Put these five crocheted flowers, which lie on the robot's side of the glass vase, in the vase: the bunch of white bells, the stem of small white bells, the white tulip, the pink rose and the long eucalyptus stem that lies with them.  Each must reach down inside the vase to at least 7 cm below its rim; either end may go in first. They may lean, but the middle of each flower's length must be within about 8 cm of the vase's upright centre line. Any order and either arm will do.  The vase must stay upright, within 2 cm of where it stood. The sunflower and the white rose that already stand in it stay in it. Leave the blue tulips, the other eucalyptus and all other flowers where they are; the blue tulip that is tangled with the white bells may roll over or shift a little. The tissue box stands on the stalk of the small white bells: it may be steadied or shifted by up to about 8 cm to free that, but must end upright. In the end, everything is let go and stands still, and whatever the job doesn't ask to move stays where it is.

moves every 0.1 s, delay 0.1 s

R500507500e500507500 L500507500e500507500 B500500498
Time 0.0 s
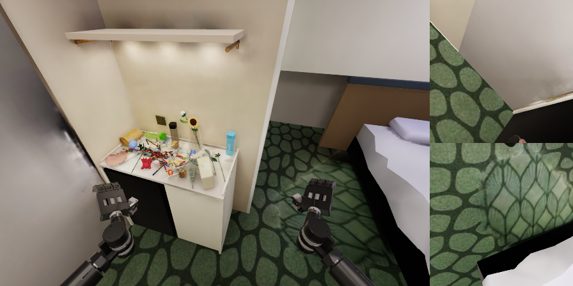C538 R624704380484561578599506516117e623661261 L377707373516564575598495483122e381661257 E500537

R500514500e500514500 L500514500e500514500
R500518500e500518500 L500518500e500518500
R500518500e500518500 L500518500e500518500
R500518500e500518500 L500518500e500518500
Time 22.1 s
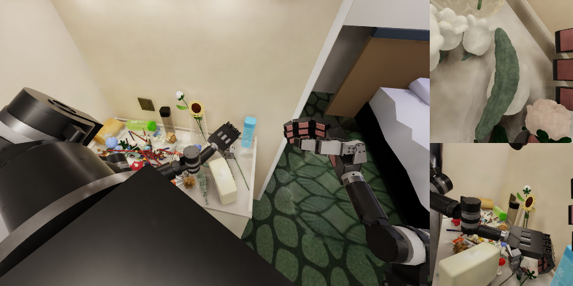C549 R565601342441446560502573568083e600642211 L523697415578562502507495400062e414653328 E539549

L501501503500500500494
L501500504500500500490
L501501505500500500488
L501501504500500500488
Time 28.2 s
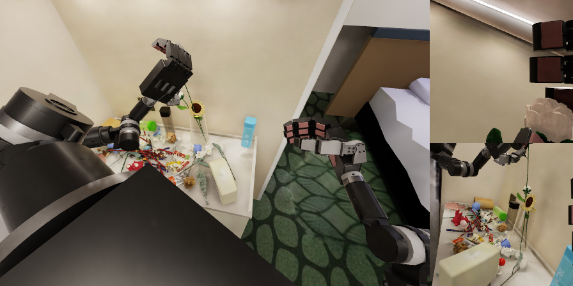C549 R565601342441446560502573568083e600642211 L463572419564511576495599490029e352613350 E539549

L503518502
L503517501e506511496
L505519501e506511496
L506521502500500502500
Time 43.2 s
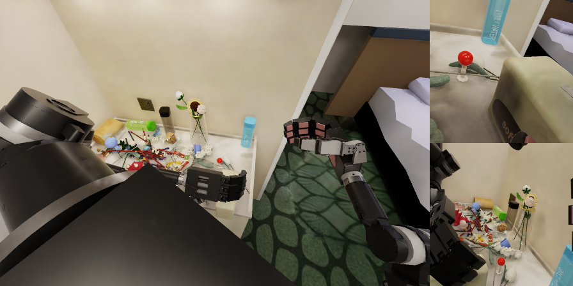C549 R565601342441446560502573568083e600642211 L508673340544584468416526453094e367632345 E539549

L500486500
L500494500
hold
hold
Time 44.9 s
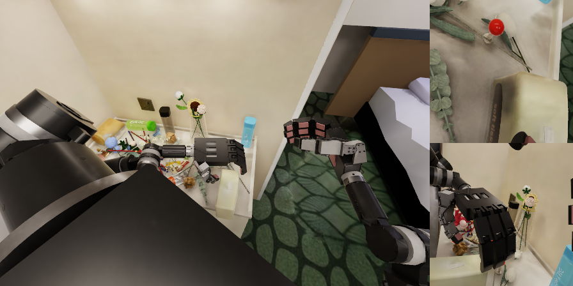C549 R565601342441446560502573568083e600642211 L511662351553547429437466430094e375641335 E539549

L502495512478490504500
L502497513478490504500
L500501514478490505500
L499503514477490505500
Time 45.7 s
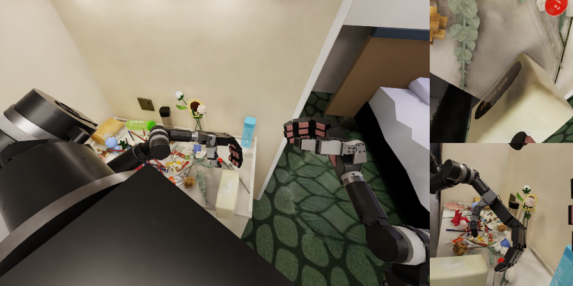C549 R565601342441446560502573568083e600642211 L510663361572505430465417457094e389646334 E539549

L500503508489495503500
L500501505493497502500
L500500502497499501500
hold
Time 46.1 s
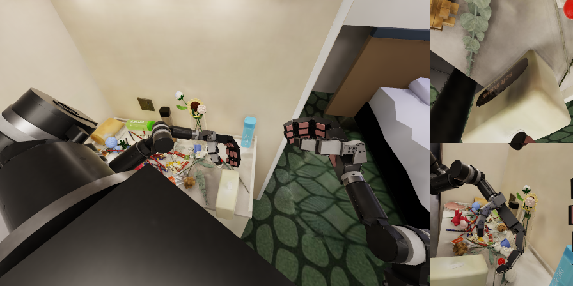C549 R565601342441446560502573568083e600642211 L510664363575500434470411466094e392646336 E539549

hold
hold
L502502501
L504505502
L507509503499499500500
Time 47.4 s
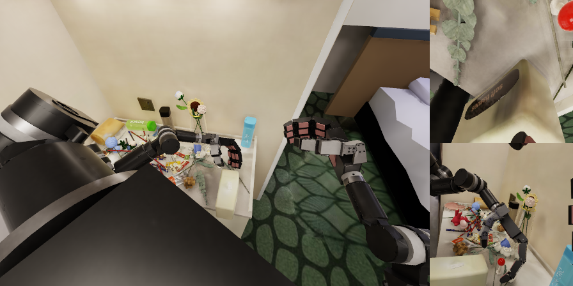C549 R565601342441446560502573568083e600642211 L513673367575499434470411467094e394647336 E539549

L494500512
L494500512
L494500512
L494500513
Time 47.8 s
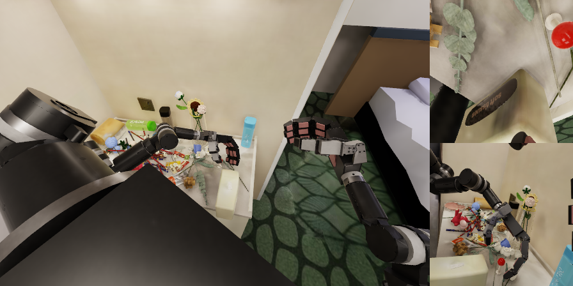C549 R565601342441446560502573568083e600642211 L510673372575499434470411467094e392645339 E539549

L495500513
L495500512
L494500512
L494500512
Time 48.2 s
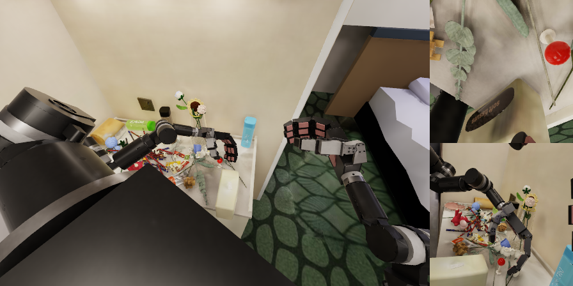C549 R565601342441446560502573568083e600642211 L508673377575499434470411467094e391643342 E539549

L494500512
L496498509
L498497506
L501493499
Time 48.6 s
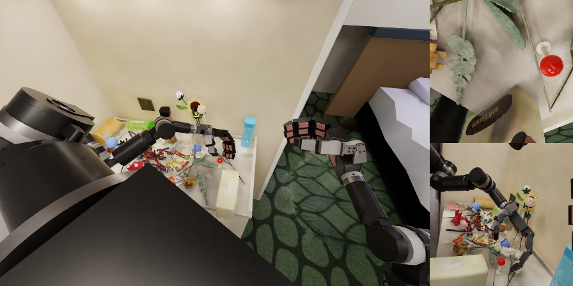C549 R565601342441446560502573568083e600642211 L506672381575499434470411467094e390642345 E539549

L503489494
L502491494
L502494496
L501497498
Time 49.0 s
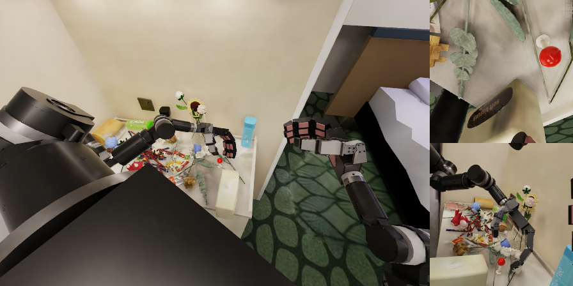C549 R565601342441446560502573568083e600642211 L507668379576499435470411467094e390642345 E539549

hold
hold
hold
L500495499501500499500
L501490498
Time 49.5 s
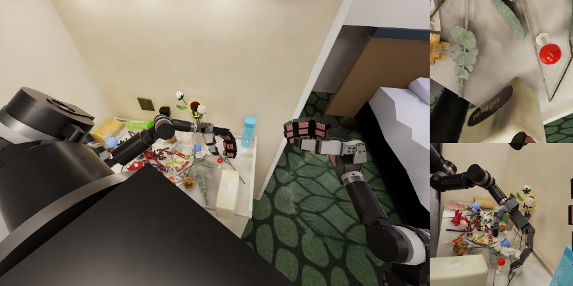C549 R565601342441446560502573568083e600642211 L507667379575499434469411466094e390642344 E539549

L499490500505501498500
L497491502510502497500
L493498505515503496492
L490503508519504495492
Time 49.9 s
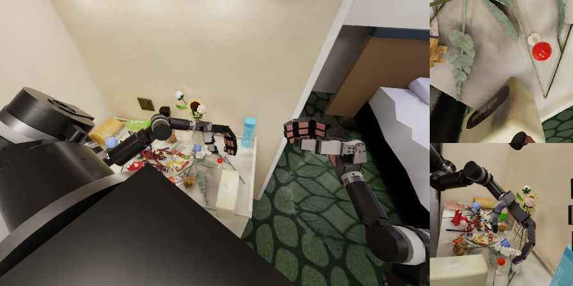C549 R565601342441446560502573568083e600642211 L506664380573506432464419454085e385640344 E539549

L488509508520505494500
L488513509522505494500
L487514510522504494494
L488513508520505494494
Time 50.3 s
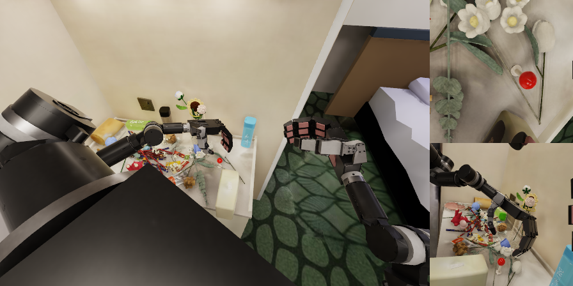C549 R565601342441446560502573568083e600642211 L501668384570524432453444432079e374636343 E539549

L491509506511503496500
L492508505507502498500
L495505505510502497500e500509484
L493506507514502494500e509523465
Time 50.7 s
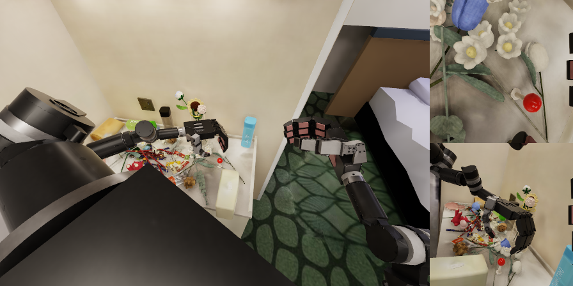C549 R565601342441446560502573568083e600642211 L498672387567534434447460425079e368632344 E539549

L497512510520503495494
L503512511522502496494
L514511511521501500500
L522512512522500503500
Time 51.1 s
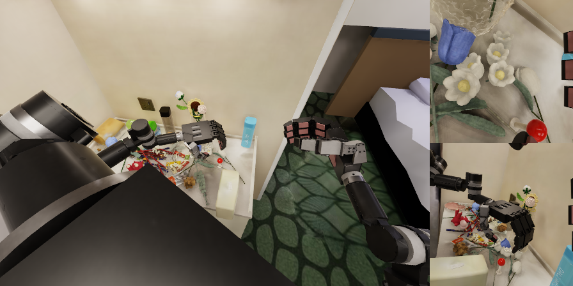C549 R565601342441446560502573568083e600642211 L499677393567552447443489418073e375640333 E539549

L525509511520499504500
L524508509516498504500
L517505506511499502500
L511503503506500501500
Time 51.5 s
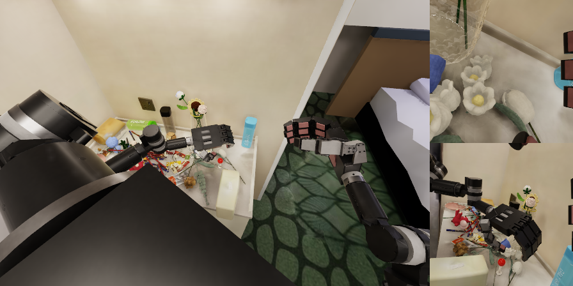C549 R565601342441446560502573568083e600642211 L509681397564568463445507417072e384645331 E539549

L506502502504500501500
L502500500
hold
hold
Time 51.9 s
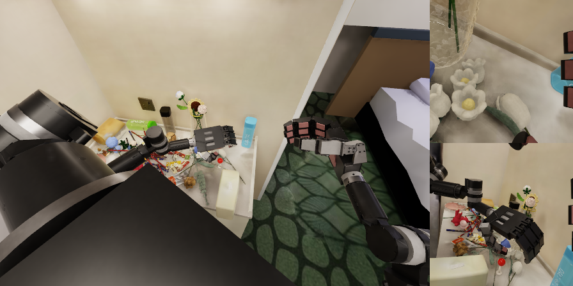C549 R565601342441446560502573568083e600642211 L510681398563569466445510417072e386646331 E539549

L500503503
L500506506
L501511512
L501515516
L501516515
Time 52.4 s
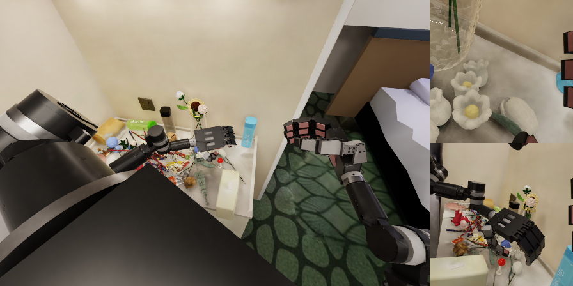C549 R565601342441446560502573568083e600642211 L510686403563570466444510417072e390647332 E539549

L500516512
L500515506
L501515502
L501514501
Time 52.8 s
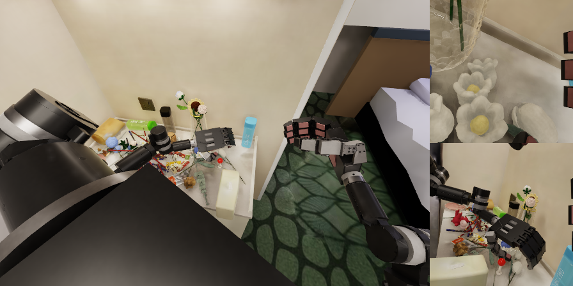C549 R565601342441446560502573568083e600642211 L510693406563570466445510417072e394648332 E539549

L501513500
L501509500
L500506500
L501503501499500500494
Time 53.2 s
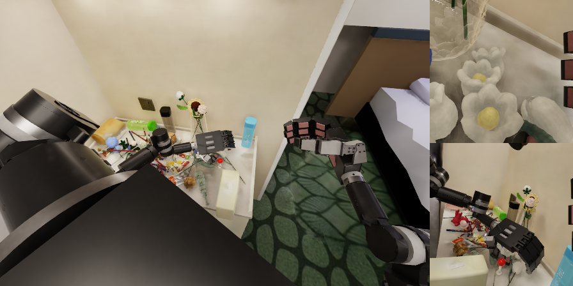C549 R565601342441446560502573568083e600642211 L510697406563570466445510417072e397649332 E539549

L502501501499500500494
L502501502500500500494
L502501502500500500492
L502501501500500500490
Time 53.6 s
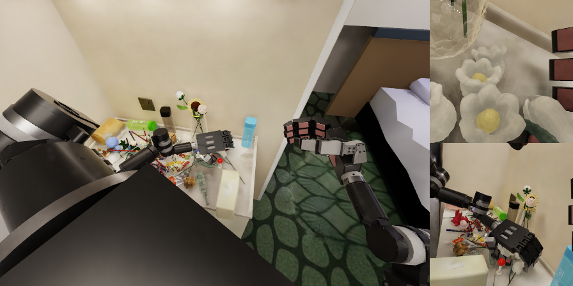C549 R565601342441446560502573568083e600642211 L511697407563569465445509417058e398649333 E539549

L502501501500500500489
L501500500500500500494
L501500500500500500492
hold
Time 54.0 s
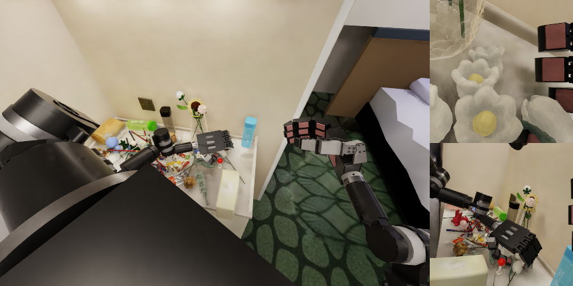C549 R565601342441446560502573568083e600642211 L511698407563569465445509417039e398649333 E539549

hold
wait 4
L501495500
L502491501
L503483501
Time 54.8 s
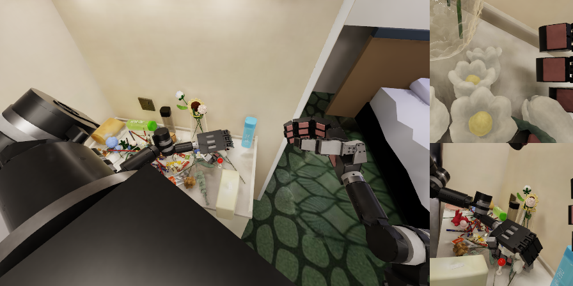C549 R565601342441446560502573568083e600642211 L512696407563569465445509417039e398648333 E539549

L505475502
L505471502
L504469501
L504468501
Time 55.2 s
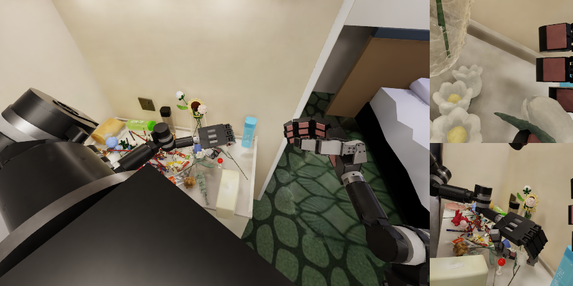C549 R565601342441446560502573568083e600642211 L514684407563569465445508417039e394646336 E539549

L504468501
L503471501
L503473502
L502480502
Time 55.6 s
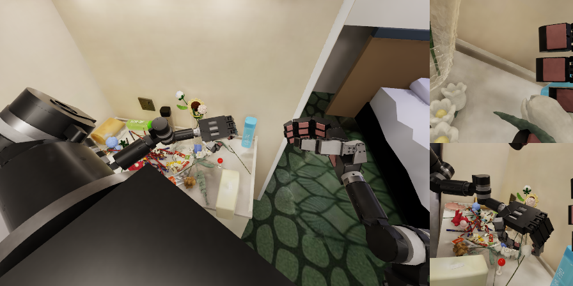C549 R565601342441446560502573568083e600642211 L515671407563569465445508417039e390643341 E539549

L501487501
L500494500
hold
hold
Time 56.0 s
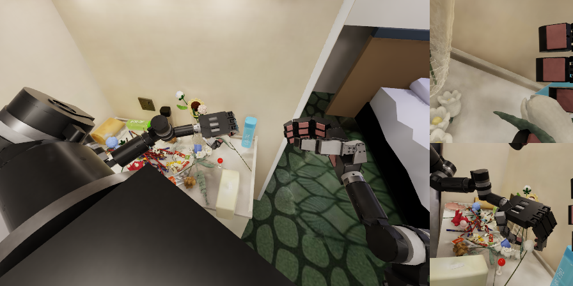C549 R565601342441446560502573568083e600642211 L515668408563569465445509417039e389642344 E539549

hold
L502495501502501501500
L504489502504502501500
L508478505508505501500
L510471506511507502500
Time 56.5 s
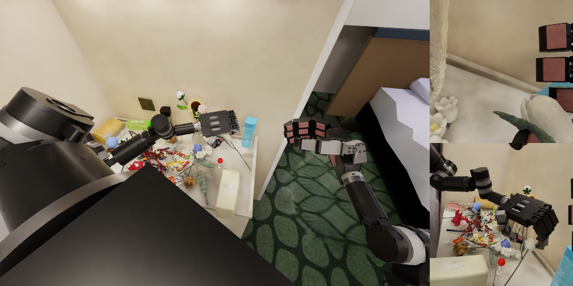C549 R565601342441446560502573568083e600642211 L517663409561573467441513420039e389640347 E539549

L511461508515508502500
L513454510519510503500
L512450512520511504500
L510448512521511504500
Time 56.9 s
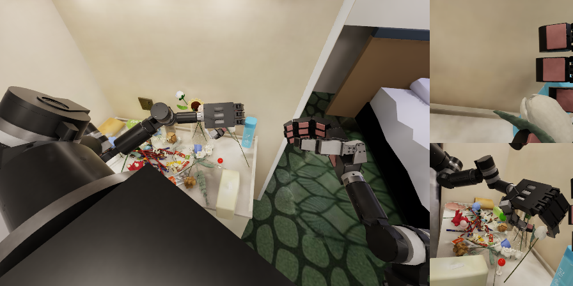C549 R565601342441446560502573568083e600642211 L522645412552583479429529436039e392634357 E539549

L505448513522509505500
L501450514522508506500
L496451515522508507500
L493451516522507507500
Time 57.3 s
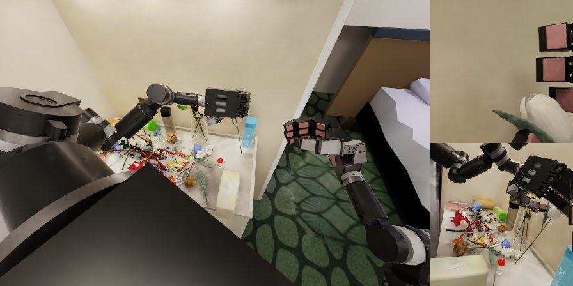C549 R565601342441446560502573568083e600642211 L523623418542591502418539459039e395624369 E539549

L487452518522506507500
L482452519522505508500
L478453520522503508500
L474454520522502508500
